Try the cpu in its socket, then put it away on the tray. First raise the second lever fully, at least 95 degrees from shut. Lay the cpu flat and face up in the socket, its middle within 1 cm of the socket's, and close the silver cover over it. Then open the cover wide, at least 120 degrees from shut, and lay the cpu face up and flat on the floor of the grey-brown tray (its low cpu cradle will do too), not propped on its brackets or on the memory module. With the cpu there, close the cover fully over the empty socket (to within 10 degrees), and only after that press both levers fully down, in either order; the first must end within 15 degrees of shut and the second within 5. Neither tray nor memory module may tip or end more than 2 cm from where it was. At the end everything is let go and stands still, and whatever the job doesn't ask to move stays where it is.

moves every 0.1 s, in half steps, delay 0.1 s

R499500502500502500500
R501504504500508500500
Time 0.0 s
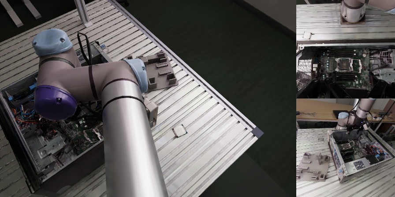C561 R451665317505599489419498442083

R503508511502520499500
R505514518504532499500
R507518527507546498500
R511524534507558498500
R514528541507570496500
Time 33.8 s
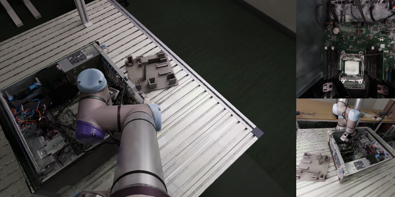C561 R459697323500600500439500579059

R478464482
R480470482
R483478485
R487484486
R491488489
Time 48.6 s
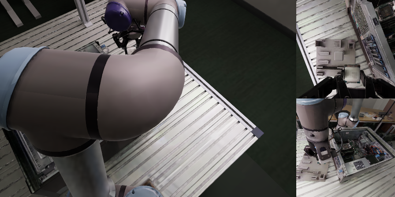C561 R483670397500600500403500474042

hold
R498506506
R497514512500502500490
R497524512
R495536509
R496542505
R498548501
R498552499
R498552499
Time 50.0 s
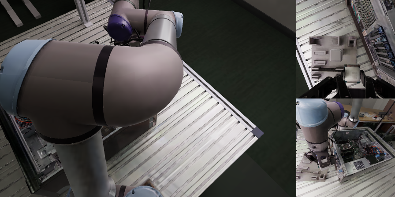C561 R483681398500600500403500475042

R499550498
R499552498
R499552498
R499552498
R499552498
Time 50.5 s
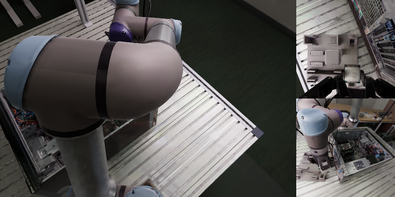C561 R483689398500600500403500475042

R499552498
R499554498
R499554498
R499554498
R499552498
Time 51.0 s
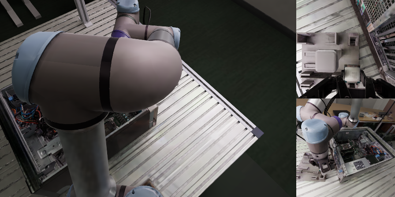C561 R483697398500600500403500475042

R499552498
R499552498
R499552498
R499544498
R499534498
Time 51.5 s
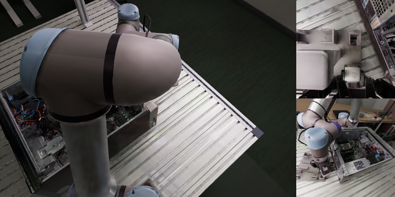C561 R483704398500600500403500475042

R499524498
R499518496
R499512496498500499514
R499508496498500499510
R499506498498500499510
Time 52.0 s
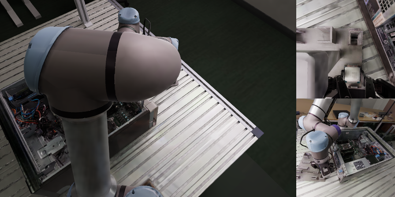C561 R483707398500600500403500475042

R499504498498500499510
R499492498500500500509
R499478498
R499466498
R499454498
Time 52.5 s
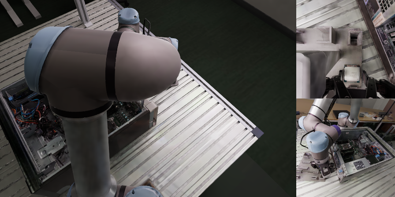C561 R482706398500600500403500475052

R500448500
R500448500
R500446500
R500448500
R500458500
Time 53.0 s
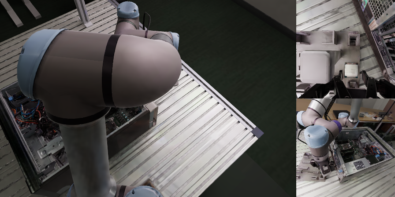C561 R482700398500600500403500475052

R500470500
R501482498
R501488498
R501492498
R500494500
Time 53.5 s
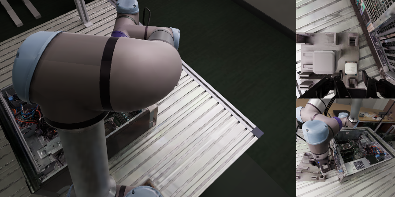C561 R482696398500600500403500475052

hold
hold
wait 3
R494482498498504499500
R483430493498518499500
R468362481498534499500
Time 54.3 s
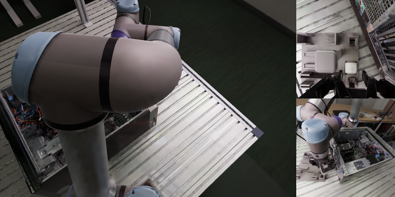C561 R482694398500600500403500476052

R456302465500548500500
R449276451501554498500
R454298448501548498500
R466354458500534500500
R479410471500520500500
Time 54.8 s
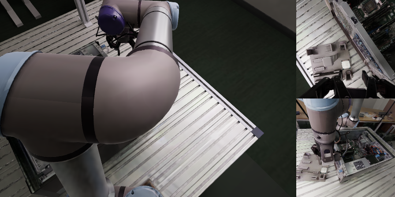C561 R476666393500600500400500499052

R490452485500510500500
R494478492
R497490497
R499496498
hold
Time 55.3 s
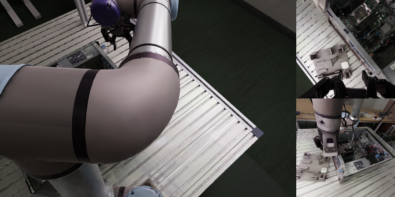C561 R474660391500600500400500504052

hold
R495502496500502500500
R485502486500506500500
R470504467500512500500
R453506446500518500500
R434508422500526500500
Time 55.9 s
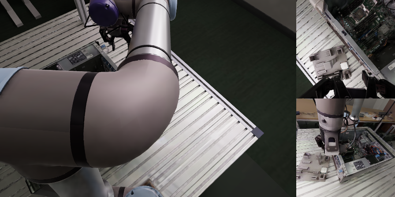C561 R472660388500600500400500507052

R418512399500534500500
R407516375500540500500
R399522354500546500500
R397526337500550500500
R397532323502554501500
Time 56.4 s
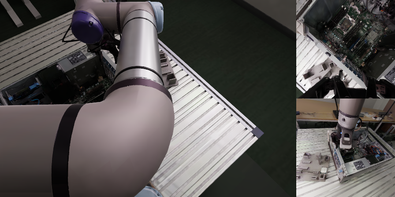C561 R459661371500600499404500526052

R402538312502556501500
R410546304502558501500
R420550300500558500500
R430556301500558500500
R443558306500556500500
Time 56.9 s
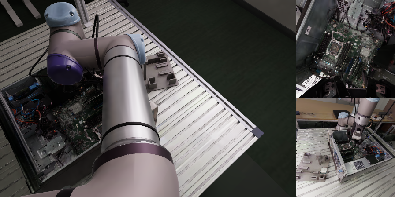C561 R445667342500600500415500553052

R455560316500552500500
R466558329500548500500
R475556348500544500500
R482550369500538500500
R489542395500530500500
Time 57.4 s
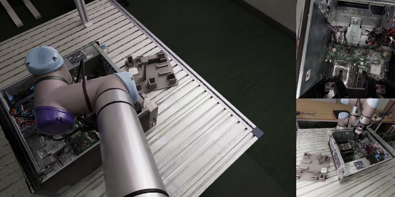C561 R439675316500600499432500573052

R493532426500522500500
R496522453500514500500
R497514474500508500500
R499508487
R500504494
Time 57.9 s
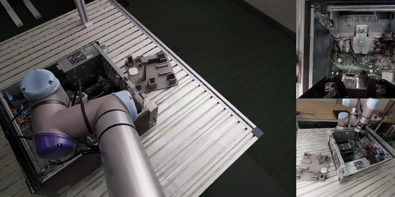C561 R438679307500600499439501579052

hold
hold
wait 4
R499512502500500500493
R499524502500500500493
R500536500500500500493
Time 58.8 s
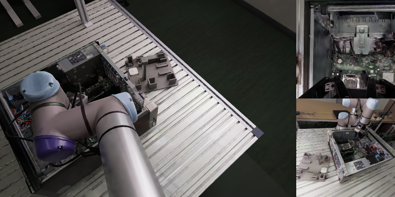C561 R438680306500600500439500580052

R500544500
R500548500
R500548500
R500550500
R500550500
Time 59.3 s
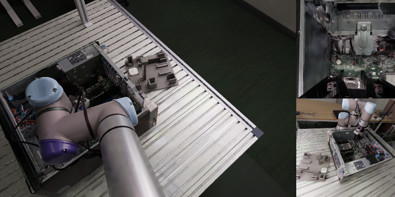C561 R438686306500600500439500580045

R500550500
R504546501
R507544504
R516526511
R522508516
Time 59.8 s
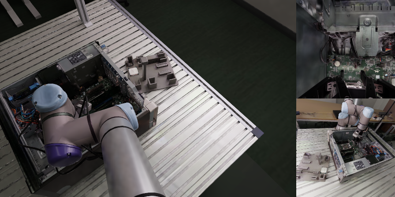C561 R438693307500600500439500580045

R526492519
R529482522
R532474521
R531472523
R535476524
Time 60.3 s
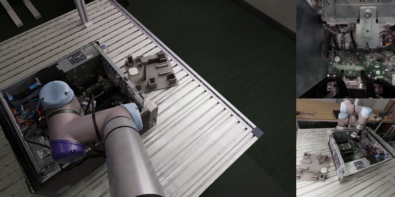C561 R442692309500600500439500580045

R536480526
R538484527
R538490529
R540494529
R540498529
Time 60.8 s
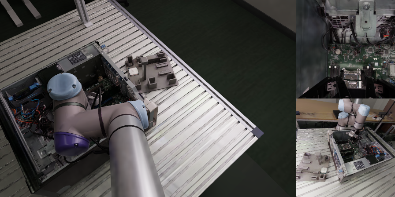C561 R447690314500600500439500580045

R538504529
R538510527
R536516526
R534520528
R532526525
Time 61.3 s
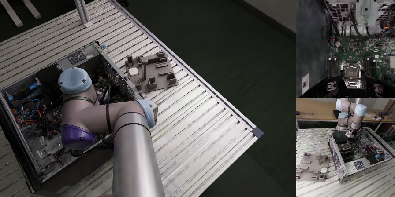C561 R453691318500600500439500580045

R531530523
R528534520
R524536517
R521536514
R517532513
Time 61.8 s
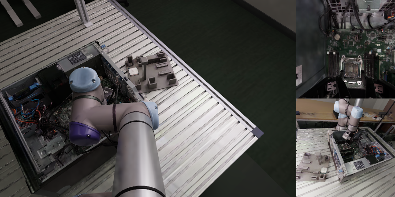C561 R457695321500600500439500580045

R514530510
R511528507
R509528506
R507526504
R505522504
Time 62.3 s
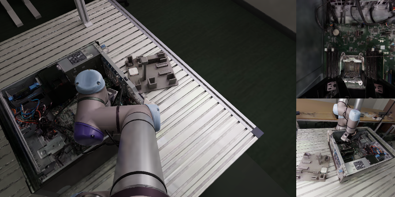C561 R459699323500600500439500580045

R503518503
R502516501
R502512501
R502510501
R502506501
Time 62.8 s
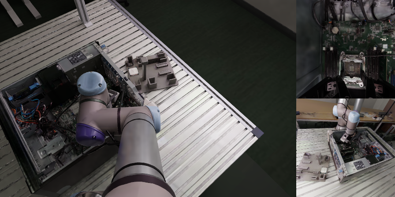C561 R459702323500600500439500580045

R502504501
R501490502
R501478504
R501466504
R501468504
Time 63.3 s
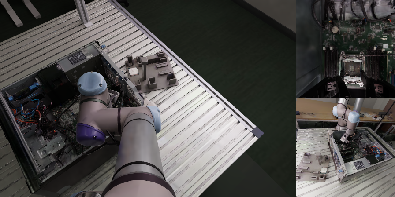C561 R459701323500600500439500580045

R501476502
R499484502
R500492500
R500496500
hold
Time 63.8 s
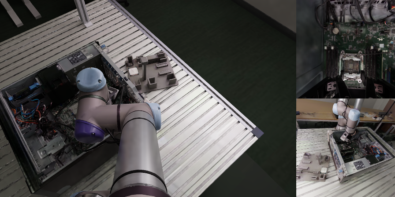C561 R459698324500600500439500580045

hold
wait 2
R503492505
R506482510
R510472517
R513466520
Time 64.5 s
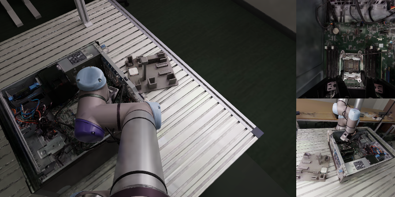C561 R460697324500600499439500580045

R518466524
R522468527
R526472528
R529476529
R533480530
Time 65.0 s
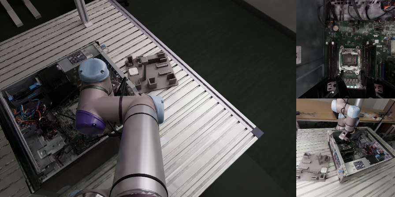C561 R463692328500600499439500580045

R535484530
R538490527500500500521
R541494524500500500521
R537500510500500500521
R534502497500500500521
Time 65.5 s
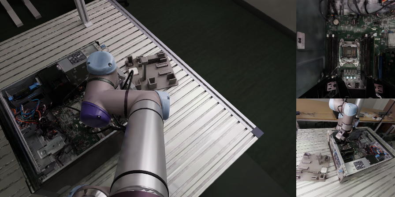C561 R468690332500600500439500580049

R514502485500500500514
R496502476
R481502472
R469502471
R463504469
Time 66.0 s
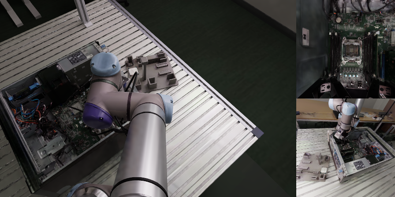C561 R469691330500600500439500580066

R461504469
R461510469
R462514471
R462516471
R465522476
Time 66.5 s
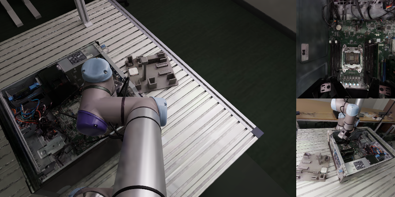C561 R463692325500600499439500580066

R466526478
R468530481
R475524485
R478526488
R482526489
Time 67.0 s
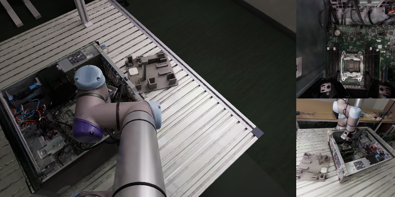C561 R459695323500600500439500580066

R484528491
R486528492
R489524495
R491524495
R492522498
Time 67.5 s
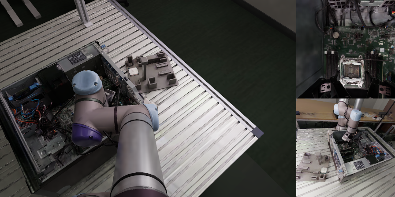C561 R457699321500600500439500580066

R492522498
R494520498
R496518499
R496516499
R498512499
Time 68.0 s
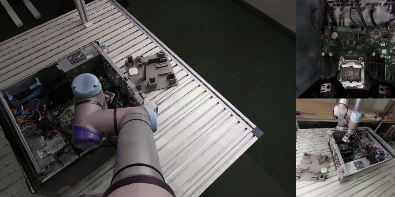C561 R456702321500600500439500580066

R498508499
R498494499
R499480498
R499468496
R499470498
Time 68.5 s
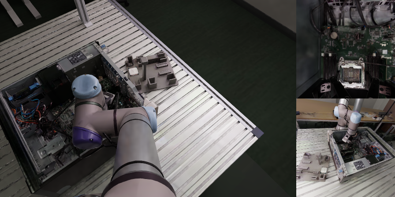C561 R456702321500600500439500580066

R499476498
R501486498
R500492500
R500496500
hold
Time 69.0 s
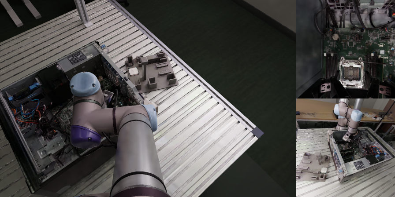C561 R456699321500600500439500580066

R499488498
R496476493
R494466490
R491460487
R490458485
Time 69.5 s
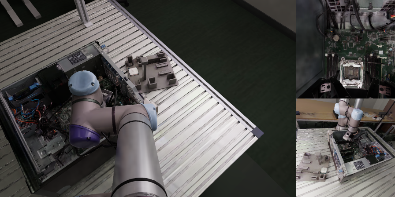C561 R455696320500600500439500580066

R488458484
R482462481
R479464478
R475468477
R472474474
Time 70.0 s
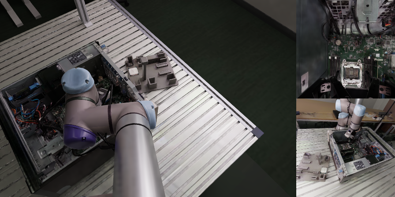C561 R453690317500600500439500580066

R468480473
R464484472
R462490473
R460494472
R459498474
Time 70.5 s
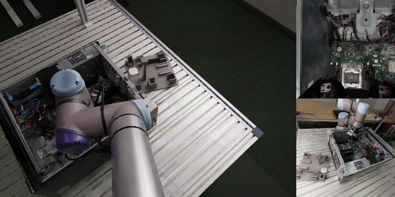C561 R448687313500600500439500580066

R460504487
R461510500
R467514508
R485512519
R504508524
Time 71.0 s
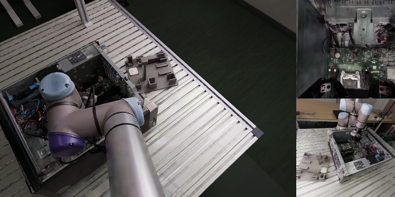C561 R442688312500600499439500580066

R520506526
R529504529
R535502530
R537502531
R539506531
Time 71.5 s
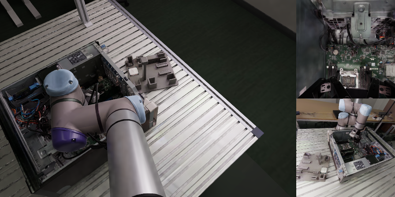C561 R445689315500600499440500580066

R539510531
R540512529
R538518527
R537524525
R535528522
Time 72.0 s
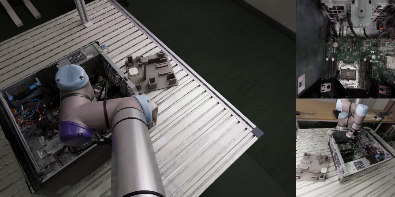C561 R451690320500600500440500580066

R534532520
R533534517
R531538515
R530540512
R526544509
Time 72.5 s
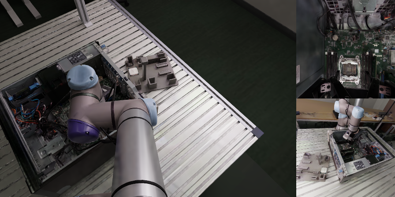C561 R456695322500600500440500580066

R525544509
R521546506
R518548503
R513540499
R509532498
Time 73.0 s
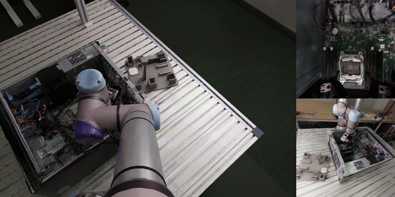C561 R459701323500600500440500580066

R504526499
R502518499
R502514501
R502510501
R502508501
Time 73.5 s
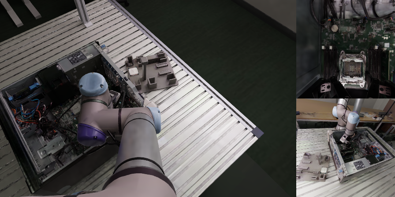C561 R460704323500600500440500580066

R500506500
R500504500
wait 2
R500490500
R500478500
R500468500
R499458502
